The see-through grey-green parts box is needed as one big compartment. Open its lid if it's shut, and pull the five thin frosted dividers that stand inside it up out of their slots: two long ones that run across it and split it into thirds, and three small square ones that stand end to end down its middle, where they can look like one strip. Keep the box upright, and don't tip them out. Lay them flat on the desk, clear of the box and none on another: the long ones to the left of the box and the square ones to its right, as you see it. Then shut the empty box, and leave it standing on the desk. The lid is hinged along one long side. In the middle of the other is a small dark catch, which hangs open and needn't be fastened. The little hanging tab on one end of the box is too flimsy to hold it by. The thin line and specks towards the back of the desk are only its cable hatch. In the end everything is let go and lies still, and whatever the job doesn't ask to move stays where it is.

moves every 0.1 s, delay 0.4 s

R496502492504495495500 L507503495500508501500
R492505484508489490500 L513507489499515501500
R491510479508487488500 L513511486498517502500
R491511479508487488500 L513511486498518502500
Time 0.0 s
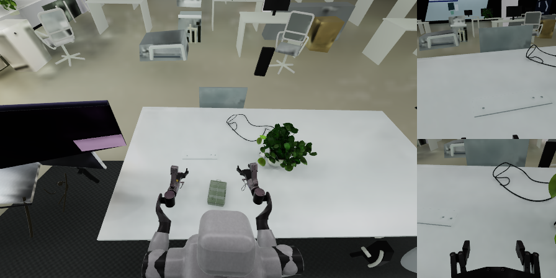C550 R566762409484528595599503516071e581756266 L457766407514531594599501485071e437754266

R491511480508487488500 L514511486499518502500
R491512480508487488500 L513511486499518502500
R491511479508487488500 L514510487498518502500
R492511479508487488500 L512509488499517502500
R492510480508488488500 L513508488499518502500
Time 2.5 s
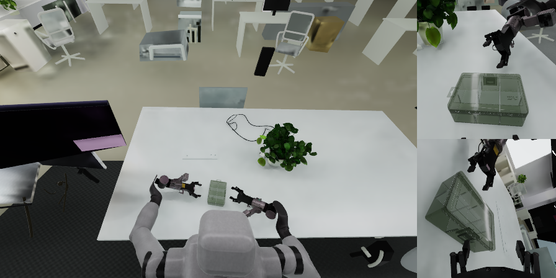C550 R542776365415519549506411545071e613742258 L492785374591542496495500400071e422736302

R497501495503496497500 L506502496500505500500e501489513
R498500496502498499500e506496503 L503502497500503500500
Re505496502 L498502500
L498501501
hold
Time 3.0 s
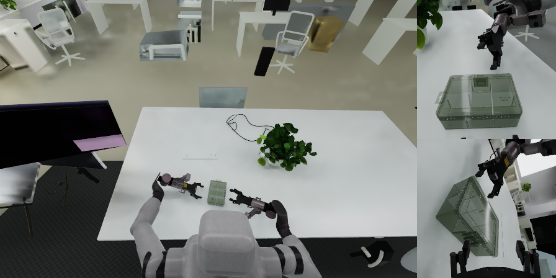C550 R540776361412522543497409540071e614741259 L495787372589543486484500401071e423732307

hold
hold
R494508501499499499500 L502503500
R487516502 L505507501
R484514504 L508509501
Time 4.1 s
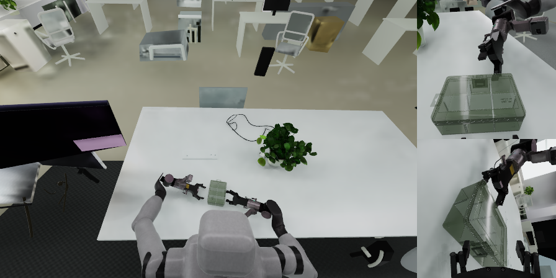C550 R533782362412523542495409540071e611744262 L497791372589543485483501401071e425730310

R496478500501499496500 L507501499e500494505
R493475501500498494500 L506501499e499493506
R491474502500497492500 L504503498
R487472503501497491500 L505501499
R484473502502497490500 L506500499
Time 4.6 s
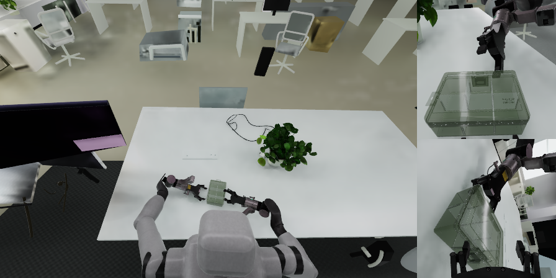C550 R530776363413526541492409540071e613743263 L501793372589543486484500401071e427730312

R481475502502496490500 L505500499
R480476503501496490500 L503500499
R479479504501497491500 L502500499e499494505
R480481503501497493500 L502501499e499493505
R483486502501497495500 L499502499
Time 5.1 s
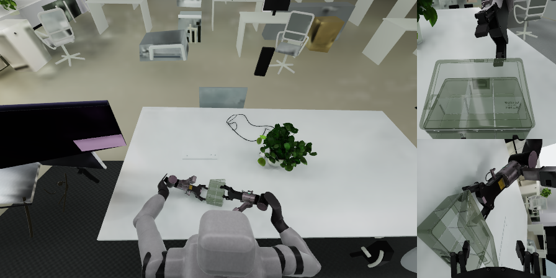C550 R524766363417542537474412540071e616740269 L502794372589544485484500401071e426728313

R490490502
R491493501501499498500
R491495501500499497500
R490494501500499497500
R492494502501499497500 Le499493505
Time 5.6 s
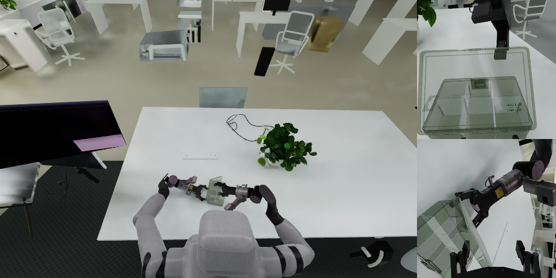C550 R517759365421551534462416539071e613740279 L502794372589544485483501401071e426727314

R492494501 Le498492505
R492495501500499498500 L498501500
R492496501500499497500
R494495501
R497497501
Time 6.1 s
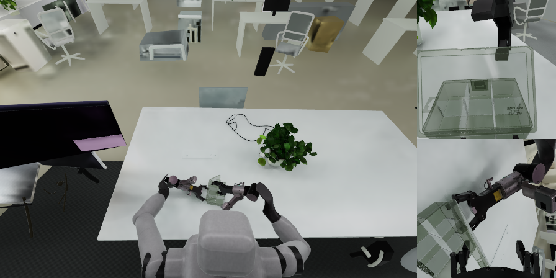C550 R513757365424556533457418538071e611741283 L503794371589544485483500401071e426726315

hold
hold
hold
hold
hold
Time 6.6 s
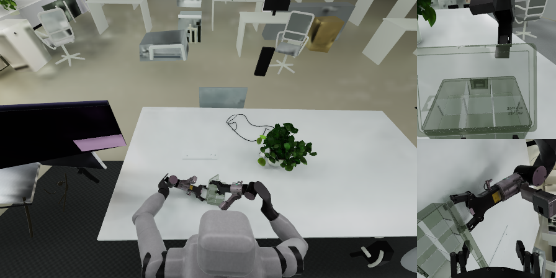C550 R511756365425558532454420538071e610741286 L503794372589544485483500401071e426725315

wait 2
R488499501500500495490 L501500501499501501500
R477498502500499490490 L503500502
R470496502500497490480 L504500501
R475498503501497491485e486490533
R480500502501497493491e493486530
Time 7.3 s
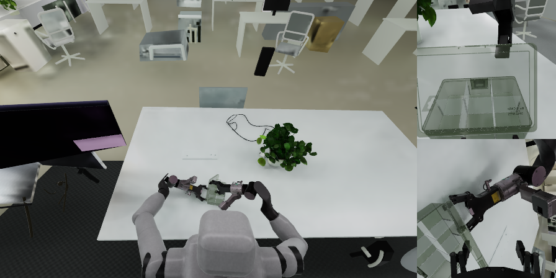C550 R510757366428561533451421539068e608741289 L502794372588544485483500401071e426725316

R490500501501498496500 Le502496505
R492501501500499496486 Le502495505
R492503500499499495486 L498501500
R491502501500499496490e500486518
R492503501500499497500e504483518
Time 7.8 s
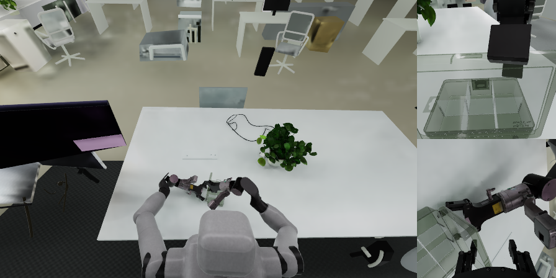C550 R500757367435570530439429536049e601738301 L504794372589544484483499401071e427724316

R496504502501499496500
R495503502500499496500
R493503501500499496500e497488514
R495501501e502486513 Le502495505
Le502495505
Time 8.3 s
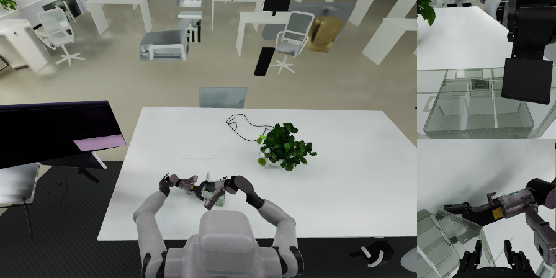C550 R496759367440575529434434535035e600734308 L503794372588544484482499402071e427723317

R502500501 L499502500
hold
hold
hold
hold
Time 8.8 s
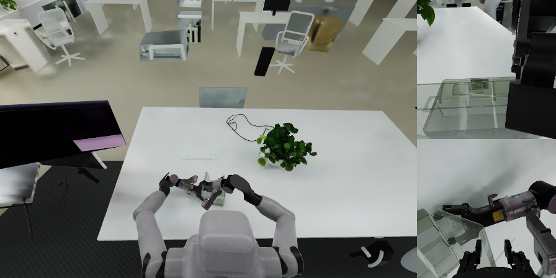C550 R494759367442577528431436534035e599730312 L503794372588545484482500402071e427722318

hold
hold
hold
R514497497500499496500 L490496502501501501500
R529494495500498492500 L480492503501501503500
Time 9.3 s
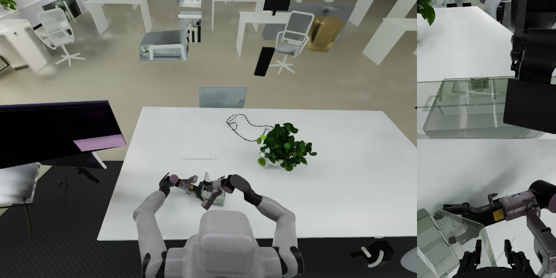C550 R494759367442577528431436534035e600730312 L503794372588544484482499402071e427722318

R534491497501497491500e525474506 L474490505501500504500
R531497497501497489495e521470510 L471487505501500506490
R530504497501497486495 L469483505501500508490
R517504497500497491500 L478486504501500505493
R508510497500497491500e501481512 L480484504502500507488
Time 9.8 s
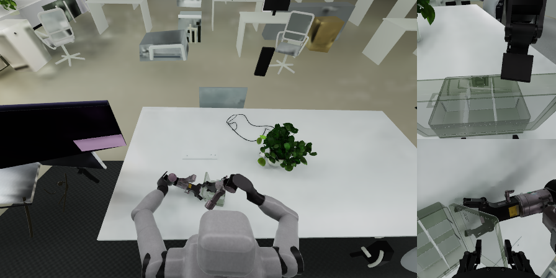C550 R502758365448582525425442533035e604726313 L498792373587547484482500402071e423719318

R507519496500496487500e495479517 L477481503501501512489
R507516499501497488500 L479479506502500510493e484471500
R504515498501497489494 L481479506503500510488e486471500
R505520496500496487494e487484516 L475479505502501514489
R503517496500497489500e489480516 L480479506502500510492
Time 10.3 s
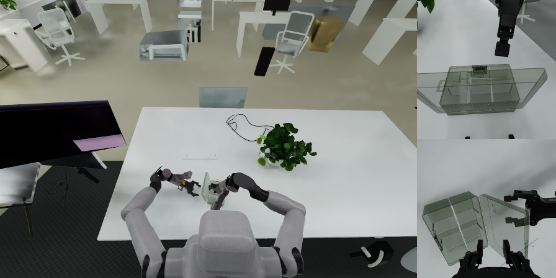C550 R512763362465591522413460529031e607716318 L485784376578560485482499402053e415710317

R505515500501497489500 L482478505503500510487
R505516498501496488500 L479481503502500512489
R504516497500496489500e484481515 L481478505502500510493
R502508500500498494500 L489488503501501505500
R502506502501499495495 L491490502501501505489e499484501
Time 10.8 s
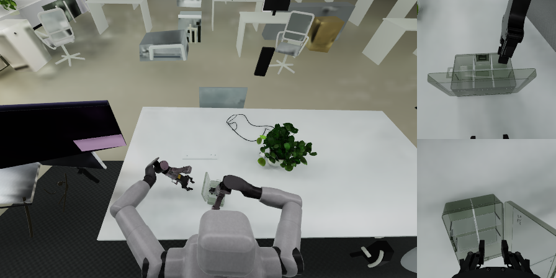C550 R515772361483596521406478524026e602709324 L475775379565575488482499402038e409698316

R502508499501499494495e489484509 L489492501501500506489e499482501
R501509498500498494500e488480510 L491489503502500506492
R502505502501498495500 L492492502501500504500
R501504502501499496500 L493493501500500503500
R501504500500499497500e491484506 L493495500500500503500
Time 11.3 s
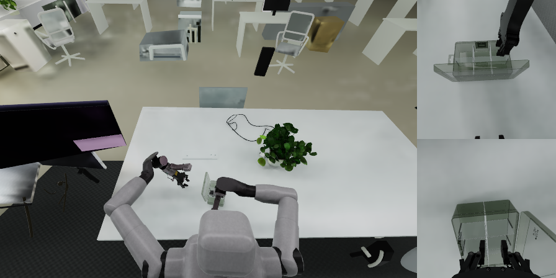C550 R516778359495598520403491521022e597703329 L469768381555583490481500402023e407690316

R501504500500499497500e490480507 L494495500500500503500
R503503504502499496500 L494495500500500503500e501487501
R501503502501499497500 L494495500500500503500e501485501
R500502500e493489503 L496497500
Re495489503
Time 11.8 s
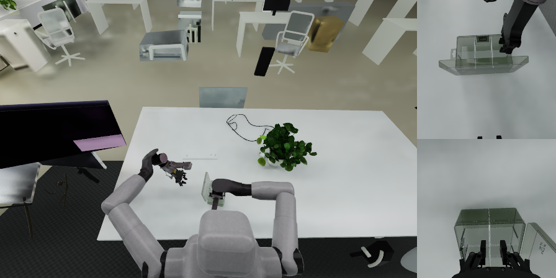C550 R517781358501598519402498519021e593697332 L466765382550586491482500402021e407686316

R500499503
hold
hold
hold
hold
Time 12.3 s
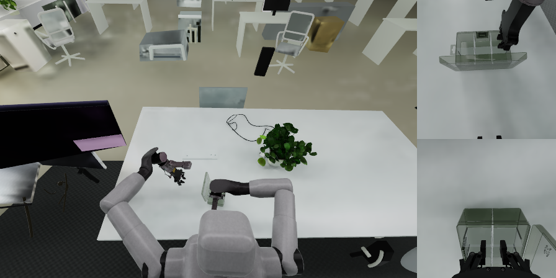C550 R518782358504598520402500518021e590693334 L464763382548587491482500402021e407682316

hold
R499508500
R500516500
R501522499e491496503
R501522499e489493503
R502511502501499499479
R502504501500500499479
R501500500500500500490
hold
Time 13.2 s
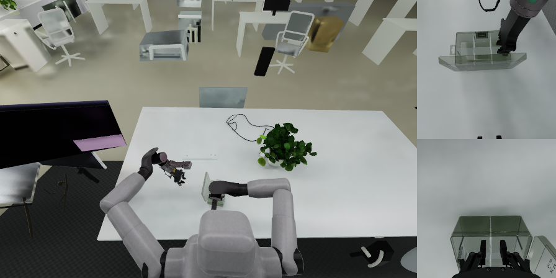C550 R517789359503598520402500518021e588693334 L464763382548587491482500402021e407682316

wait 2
R500494500
R500487500
R500478501
R499472501e499470501
R499467501e498463501
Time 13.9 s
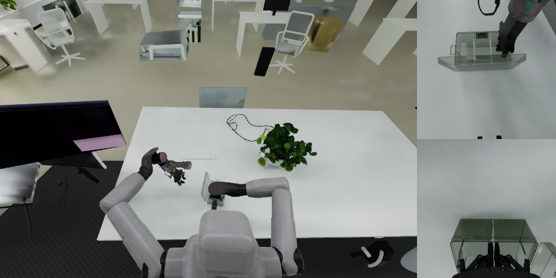C550 R517789359504598520402500518001e587690335 L464763382548587491482500402021e407682316

R500463504
R500477502
R499492502
hold
hold
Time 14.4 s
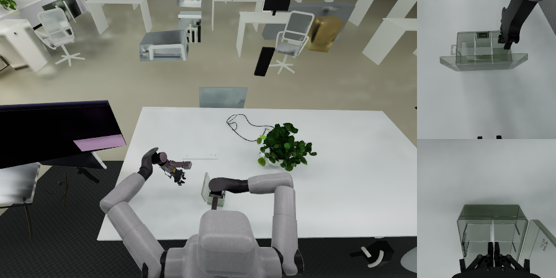C550 R517776358504598520402500518001e588681335 L464763382548587491482500402021e407682316

R514500497501500507500
R529500495502500513500
R528501496501501509500
R526501495501501510500
R529500495503500515500
R528501495501501510500
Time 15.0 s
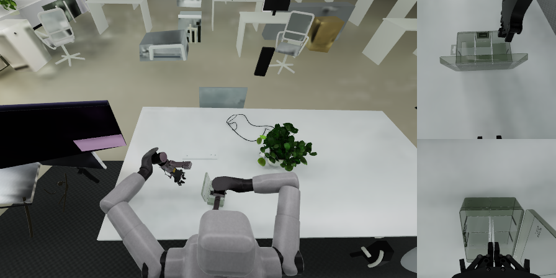C550 R522774358494597522402490517001e596679331 L464763382548587491482500402021e407682316

R527502494501501510500
R529502495503500515500
R528504494500502510500
R526508494500502510500
R526510495502500515500
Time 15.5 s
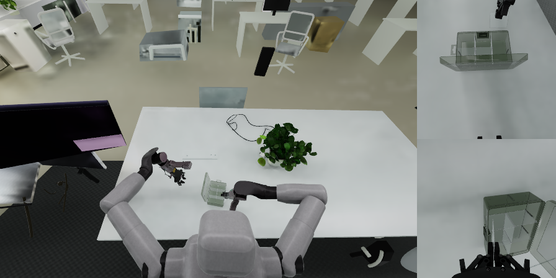C550 R533773357474593527406469515001e620680316 L464763382548587491482500402021e407682316

R535519493501502516500
R533523495502503516500
R522517496500502509500
R518517495499502507500
R513515498502500510500
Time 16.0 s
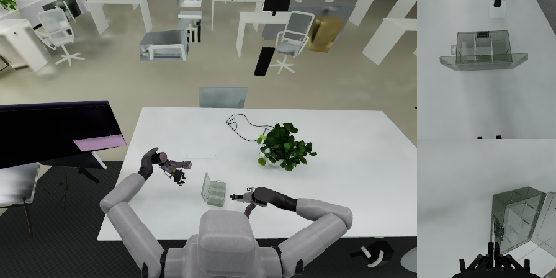C550 R546777354451582530417446513001e635684297 L464763382548587491482500402021e407682316

R518520496501501508500
R512514497500501504500
R506512499499501503500
R503511500
R502512499500500502500
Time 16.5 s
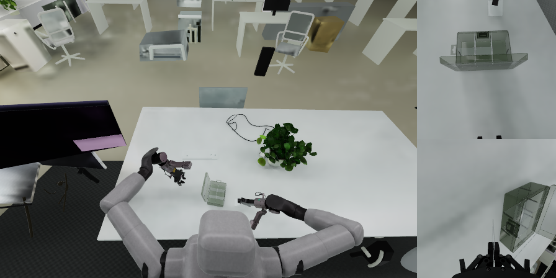C550 R555784353437570533429431512001e639687287 L464763382548587491482500402021e407682316

R501510499
R502511499500500502500
R501509499e499508501
R502510499500500502500e499508500
R501505499500500502528
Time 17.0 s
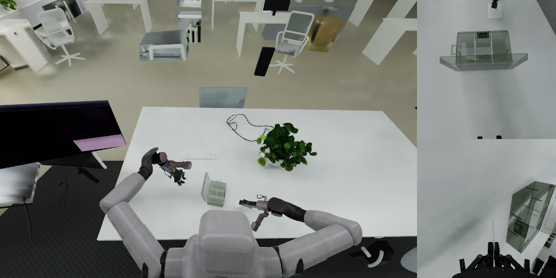C550 R556789352434567534432428513001e638689288 L464763382548587491482500402021e407682316

R503503499500500500528
R500499501500500500521
R500499501500500500505
hold
hold
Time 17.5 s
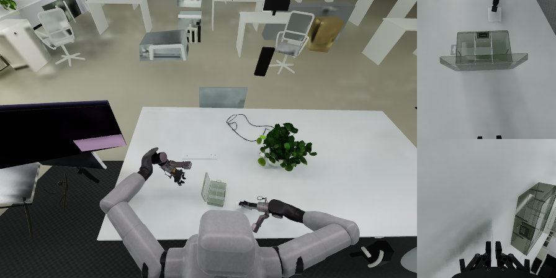C550 R557792352432565534434426513023e638691289 L464763382548587491482500402021e407682316

R507491500500500497500
R514481499499500494500
R500476506499500489500
R483476512499500485500
R468475514499499485500
R465479514499499484500
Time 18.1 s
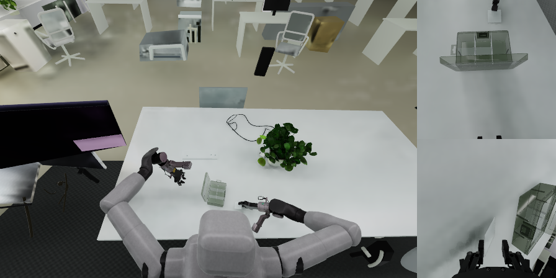C550 R560790351435569532431429514027e638690289 L464763382548587491482500402021e407682316

R476486508500498491500
R474491508499497491496
R474497511497500486500
R473493511500498491500e478502534
R475497511499498491500e473504533
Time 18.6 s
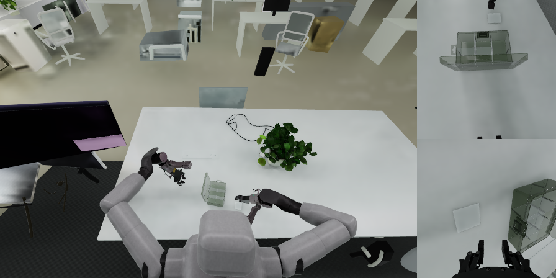C550 R550780357455584530415449516027e634686297 L464763382548587491482500402021e407682316

R472503513497500487500
R470501511499499490500
R472501511499499490500
R474502512498500488500
R471499513499499490500
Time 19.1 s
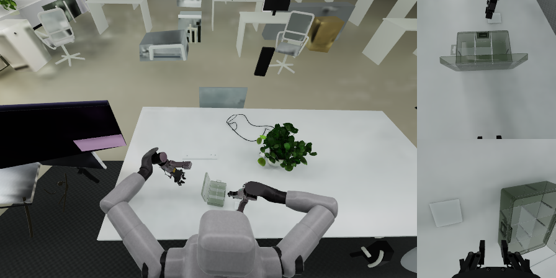C550 R539780362476594525406471519024e622686313 L464763382548587491482500402021e407682316

R483500508500499494500
R487500506500499495500
R488501506499500495500
R486500506499500495500
R489501505500500496500
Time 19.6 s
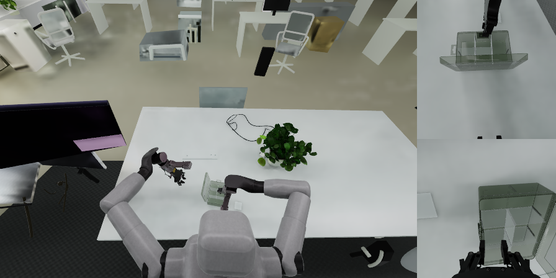C550 R527781367491597523403487518024e603686329 L464763382548587491482500402021e407682316

R490501503500500497500e480491507
R492501503499500497500e480488506
R494499506500499496500
R494500505500500496500
R494501503500500497500
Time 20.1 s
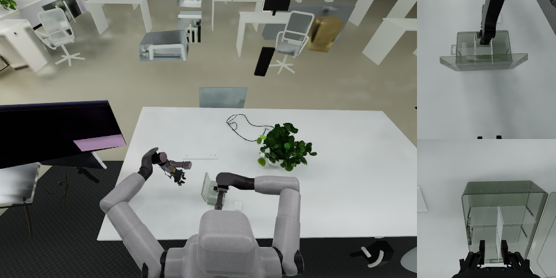C550 R522782369499598521402495519024e593686333 L464763382548587491482500402021e407682316

R496501501e489493502
Re494493501
R501499502
hold
hold
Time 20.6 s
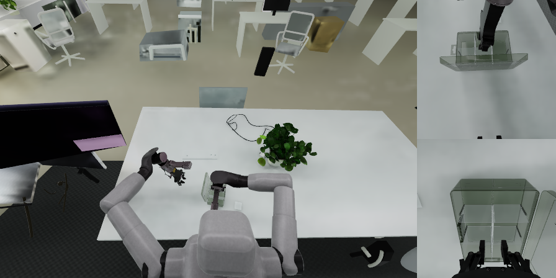C550 R519782370503598520402500519024e586683335 L464763382548587491482500402021e407682316

hold
R500509500
R500518500
R501523499
R500522499
R500514499499500500476e493503501
R500505499499500500476e496498501
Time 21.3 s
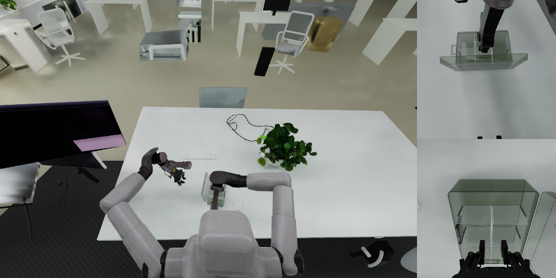C550 R519784371504598521402500518024e585683335 L464763382548587491482500402021e407682316

R501500501500500499487
hold
hold
hold
R500493500
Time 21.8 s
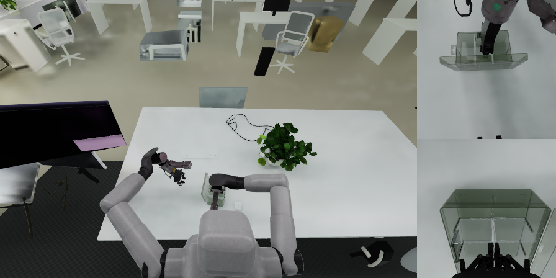C550 R519790371504598520402500518001e583685336 L464763382548587491482500402021e407682316

R500487500
R499478500
R500472500
R499466501
R499464501
R499477501e501480498
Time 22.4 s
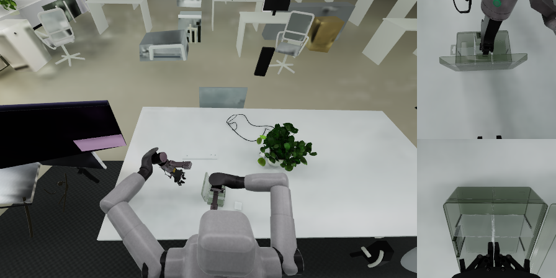C550 R520786371505598520402501519001e583682336 L464763382548587491482500402021e407682316

R499492501e499487499
hold
hold
hold
hold
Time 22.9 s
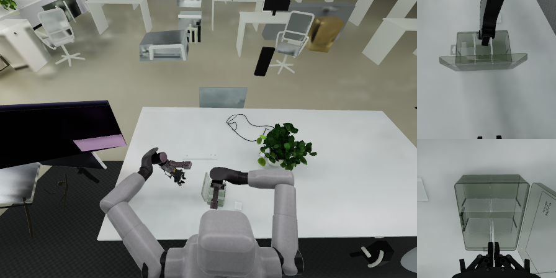C550 R520774371504598520402500519001e587675334 L464763382548587491482500402021e407682316

R514500499502500507500
R529501500503500514500
R530501500501501510500
R528501499501501510500
R530499499503500514500
R530501499501502510500
R528502499501501510500
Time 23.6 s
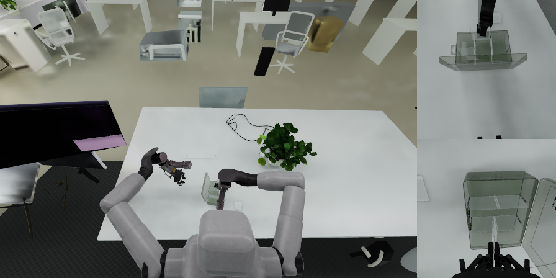C550 R527774371492597523403488519001e599674330 L464763382548587491482500402021e407682316

R531501500503500514500
R529503499501502510500
R527508498501502511500
R528510499502500515500
R538521497501502516500
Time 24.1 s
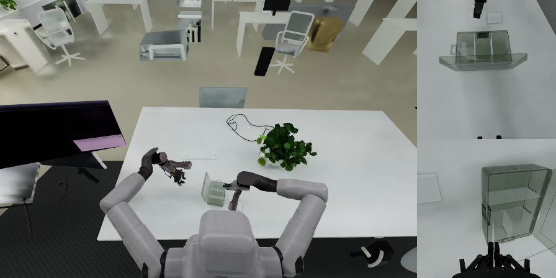C550 R540774371470591528408464516001e618677317 L464763382548587491482500402021e407682316

R535523499502502516500e521521469
R524518498500502509500e512515481
R519517499500502508500
R513515500502500510500
R519520499501501508500
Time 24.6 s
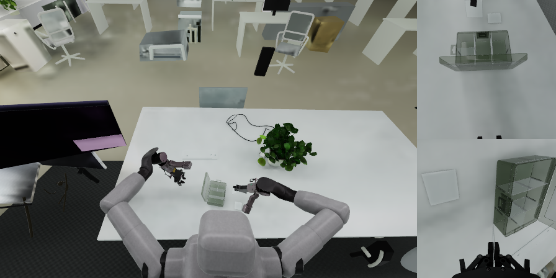C550 R552779370447578531421441513001e631682303 L464763382548587491482500402021e407682316

R513514498500501504500
R508512498500501502500
R504511499500500503500
R504513499
R503512499500500501500
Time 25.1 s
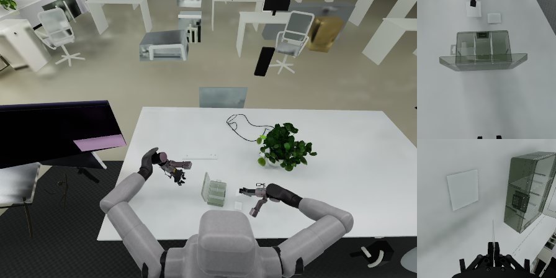C550 R559786370437570533430430513001e634688298 L464763382548587491482500402021e407682316

R502510499500500502500
R502510499
R502510500500500501500
R502506500501500501528
R504503499500500500528
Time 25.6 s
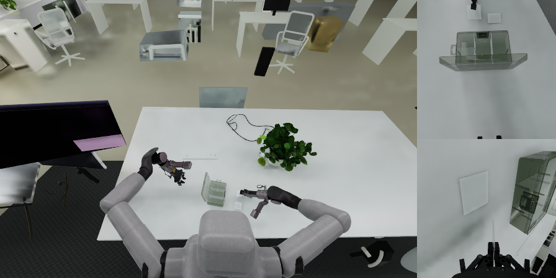C550 R560790370433566534433426513001e633690299 L464763382548587491482500402021e407682316

R503501499500500500522
R503501500500500500505
R503501500
R502502500
R502502499
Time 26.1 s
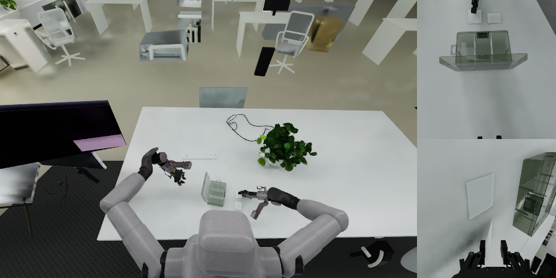C550 R560792370432565534435425512027e633692300 L464763382548587491482500402021e407682316

R502501500
hold
hold
hold
hold
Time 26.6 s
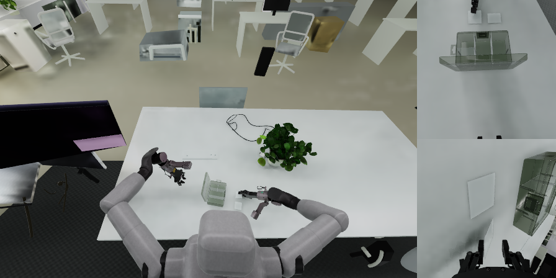C550 R560792370432565534435425512028e633691299 L464763382548587491482500402021e407682316

R507491499499500497500
R514482498499500494500
R498475504499500489500
R481476508498500485500
R465474511499499485500
R463477512499498484500
R461483511498498484496
